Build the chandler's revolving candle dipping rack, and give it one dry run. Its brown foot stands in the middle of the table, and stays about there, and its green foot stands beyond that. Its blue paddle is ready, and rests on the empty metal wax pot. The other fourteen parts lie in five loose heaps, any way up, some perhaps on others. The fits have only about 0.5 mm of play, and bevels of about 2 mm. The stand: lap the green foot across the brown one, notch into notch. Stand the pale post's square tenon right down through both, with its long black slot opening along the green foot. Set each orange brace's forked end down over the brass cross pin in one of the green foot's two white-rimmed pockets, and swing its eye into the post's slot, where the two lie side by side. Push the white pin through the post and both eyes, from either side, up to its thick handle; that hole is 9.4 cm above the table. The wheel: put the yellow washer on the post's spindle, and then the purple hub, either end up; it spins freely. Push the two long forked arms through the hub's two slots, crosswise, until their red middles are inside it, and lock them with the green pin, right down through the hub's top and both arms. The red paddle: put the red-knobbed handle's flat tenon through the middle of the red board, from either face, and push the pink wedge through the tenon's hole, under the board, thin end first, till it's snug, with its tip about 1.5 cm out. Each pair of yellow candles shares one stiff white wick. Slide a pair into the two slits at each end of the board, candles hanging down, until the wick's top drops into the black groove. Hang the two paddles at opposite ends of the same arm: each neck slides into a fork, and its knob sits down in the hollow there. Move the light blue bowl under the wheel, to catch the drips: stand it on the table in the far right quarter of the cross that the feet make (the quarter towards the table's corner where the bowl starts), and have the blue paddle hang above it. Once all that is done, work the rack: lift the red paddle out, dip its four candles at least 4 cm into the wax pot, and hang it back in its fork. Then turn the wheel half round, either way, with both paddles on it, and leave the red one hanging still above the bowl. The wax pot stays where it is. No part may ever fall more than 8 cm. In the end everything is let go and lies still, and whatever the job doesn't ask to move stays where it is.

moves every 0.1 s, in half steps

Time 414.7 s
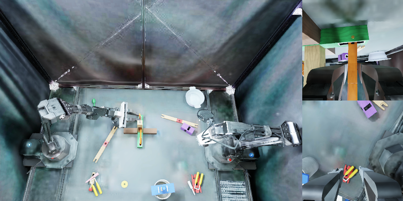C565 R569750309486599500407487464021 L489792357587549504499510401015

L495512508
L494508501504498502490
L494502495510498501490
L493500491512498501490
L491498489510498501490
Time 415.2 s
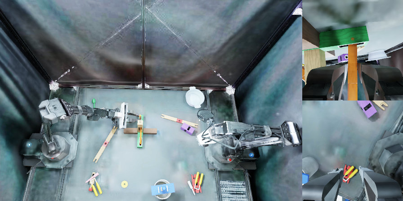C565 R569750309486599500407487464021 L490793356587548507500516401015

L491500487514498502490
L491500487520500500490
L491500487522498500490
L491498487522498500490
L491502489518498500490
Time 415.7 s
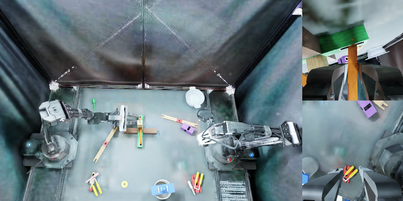C565 R569750309486599500407487464021 L490794355587547516499533406015

L491506489514498502490
L489510491510498501490
L489514491508500503490
L491514489514500502490
L489516487520500502490
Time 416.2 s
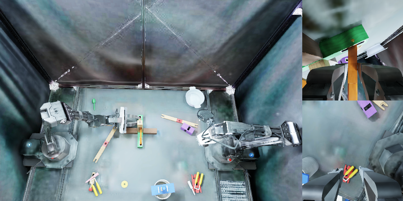C565 R569750309486599500407487464021 L489795353587545522500544410015

L489514487522500502490
L489514487522498502490
L495508493514498502490
L498506498
L498504500
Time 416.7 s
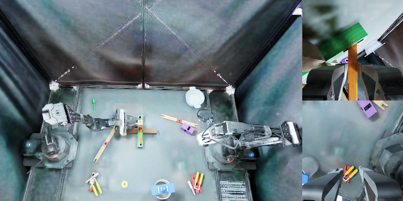C565 R569750309486599500407487464021 L490795352587542527500555416015

L498504502
hold
L498504502
L498504500
L498504500
L500500500
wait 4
L500500498500500500514
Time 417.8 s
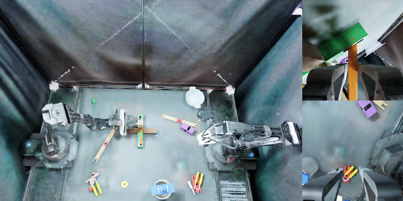C565 R569750309486599500407487464021 L490795352587542527500555416016

L500500498500500500507
hold
hold
hold
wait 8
R498506496498492502500 L491490495
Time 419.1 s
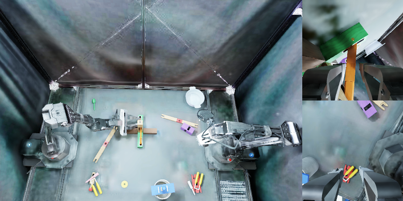C565 R569750309486599500408487464021 L490795352586542528500555416022

R497510492495484506500 L481482490
R496520483493472509500 L470464479498500498500
R496526481491464511500 L465454470494502497500
R494528479489460513500 L469452468481502494507
R493530477489460511500 L477452471471504489507
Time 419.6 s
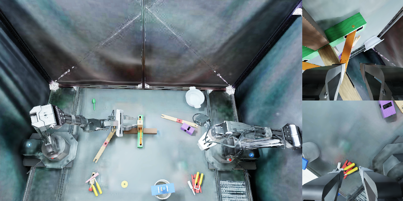C565 R568754306480598491420479444021 L485788348588541525501551414024

R493530475489460513505 L485454476463504486512
R493530475489460513505 L486454482459504485508
R493530473487460513500 L488456485459504487512
R493530473487460513500 L488456481459506487508
R493530473487460513500 L492458479459506487511
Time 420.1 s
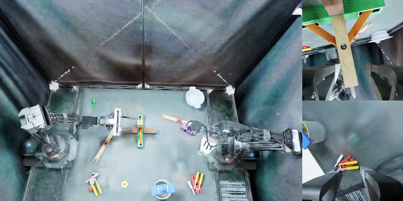C565 R566760300475594475449465421025 L484776342593535508502518402044

R493530473487462513500 L496458481461506486508
R491530473485462510500 L513476487471504489505
R491528473485460510500 L533488494481502492500
R491528473485460512500 L546506499488500497500
R493528471485460512500 L551514498492500499500
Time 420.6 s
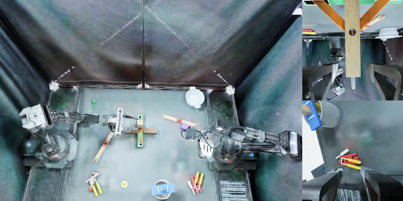C565 R564766295477588459482455413025 L489772340596529500499502400050

R493528471485460512500 L534512500
R493528471485460510500 L516508502
R491526473485462510500 L506504505
R493526471485460512500 L504504504
R493526471485460512500 L504506504
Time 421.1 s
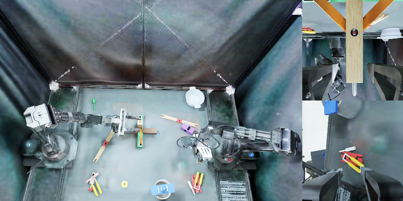C565 R562772290485582445517448416025 L492773339596529499499501400050

R493528471485460512500 L504504504
R495526469485460510500 L502502502
R497526470485460510500
R496524467485460510500
R495524469485460512500
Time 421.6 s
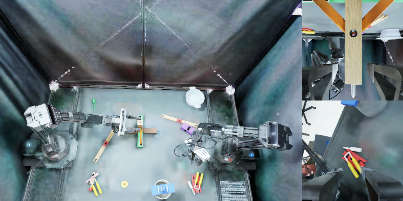C565 R561778285497577436548444432025 L492773340596529500500500400050

R495522469487458513500
R493520469487458513500
R491518471487458513500
R489518471484458514500
R489518471484460514500
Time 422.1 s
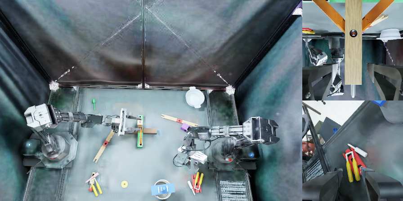C565 R560784279513572431573446458025 L492773340596529500500500400050

R489518471486460515500
R489516471486458515500
R491518473487458513500
R491518473487458513500
R491518473487458513500
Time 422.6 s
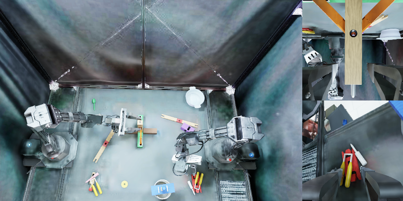C565 R558790274529568433587452489025 L492773340596529500500500400050

R493518473487458513500
R495516473486458515500
R495516473486456515500
R495518473487456513500
R497518475489462511500
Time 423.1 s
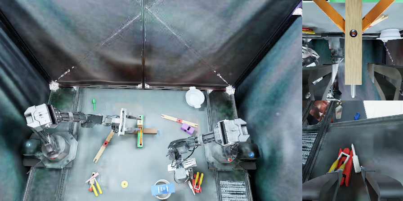C565 R557796269544567440590462523025 L492773340596529500500500400050

R498516478489470509500
R502512480491476507500
R501502488494488503500
R503500490496494502500
R505502492
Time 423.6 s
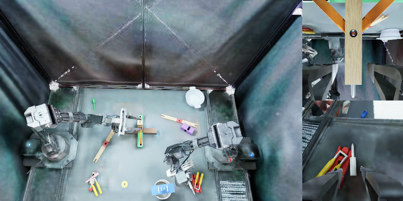C565 R557799267549566443587466536025 L492773340596529500500500400050

R507504491496496502500
R509506489
R509506489
R509500491
R511496493
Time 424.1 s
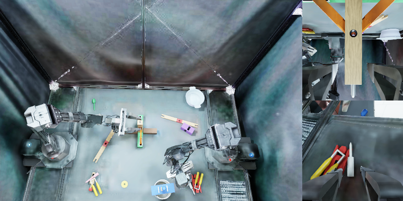C565 R557802266549567444587467538025 L492773340596529500500500400050

R511494493
R511494495
R511492495
R511492495
R506492497
R502492498
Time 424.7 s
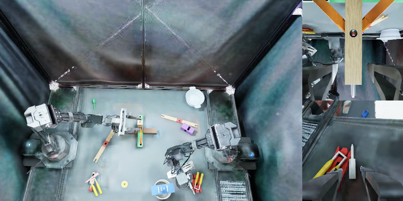C565 R558802266550565443586466538025 L492773340596529500500500400050

R500494498
R500496500
R500496500
R498496500
hold
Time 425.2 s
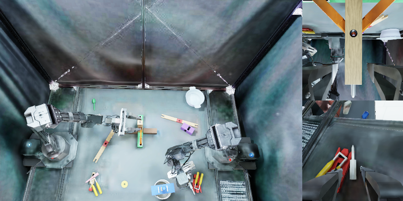C565 R558801265550565443586467538025 L492773340596529500500500400050

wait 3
R502506498
R502510496
R505514494
R508516497
R508514499
R506512501
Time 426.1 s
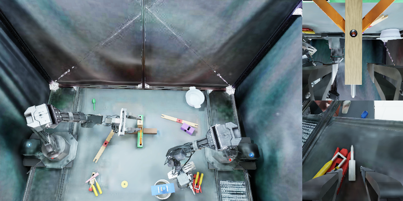C565 R559802265549566443587469538025 L492773340596529500500500400050

R504510498
R506510501
R504510498
R504510500
R504506500
R502504500
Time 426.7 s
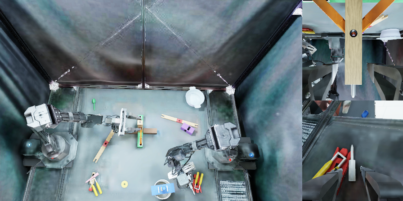C565 R559803265550566443587468538025 L492773340596529500500500400050

hold
hold
R504506498
R506510497
R506510497
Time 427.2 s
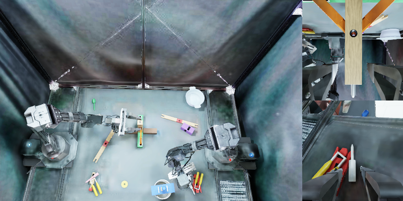C565 R560804264550565443586467538025 L492773340596529500500500400050

R508512497
R509512495
R506510497
R506508497
R504508496
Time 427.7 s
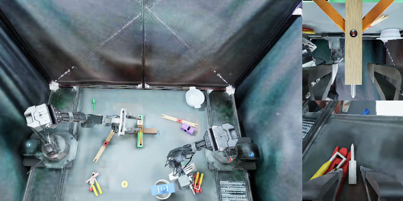C565 R561807264550566443587467538025 L492773340596529500500500400050

R504506498
hold
hold
hold
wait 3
R500502500500500500474
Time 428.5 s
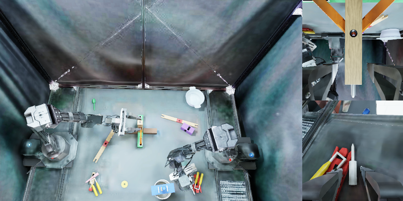C565 R562807264550565443586467538019 L492773340596529500500500400050

R498500500500500500474
R500500500500498502487
R500500500500500500488
R500500500500500500488
R500500500500500500489
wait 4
R498486500 L502500502
R500474500
R493456505500504502490
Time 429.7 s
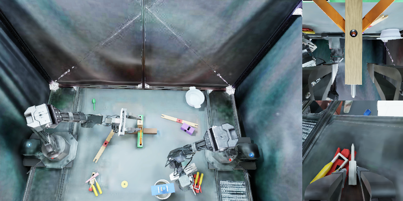C565 R562805264551565443586466538012 L492773340596529499499500400050

R489444509500508502490
R477452528502520502490
R467464545500532502490
R460474556500542502490
R459478560500546500490
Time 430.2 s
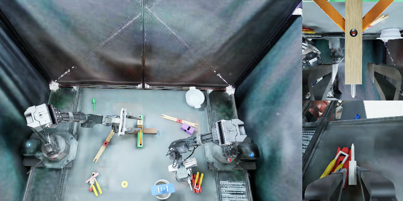C565 R557798271539565435592466521012 L492773340596529499499500400050

R459480560500546500490
R459482562500548500490
R457484562500548500490
R457484564502548500490
R455484563502548500490 L500502500500498500460
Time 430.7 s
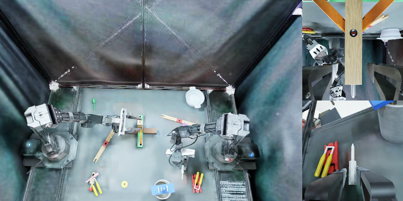C565 R549796284516565426593464488012 L492773340596529500500500400043

R455482563500548500490 L500500500500498500460
R457482564500548500490 L498502500500500500464
R456482566502548500490 L498502498502502500475
R457482564502548500490 L498502498502500500475
R457482564502548502490 L500500498500500500475
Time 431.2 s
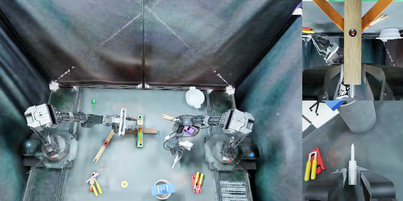C565 R540793297491565425582462457012 L492773340596529500500500400026

R456482566502548502490
R456484568502550500490 L498502500
R456482568500548500490 L498504500
R456482570502548500490 L498504500
R454480573504548502490
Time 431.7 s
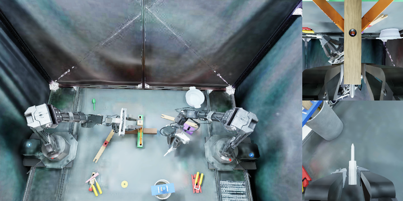C565 R532792310468566432561460432012 L492773340596529500500500400025

R452478573504548502490
R451476575504548504490
R449476575504548504490
R451474577504550502490 L498502498
R449472579506548503490
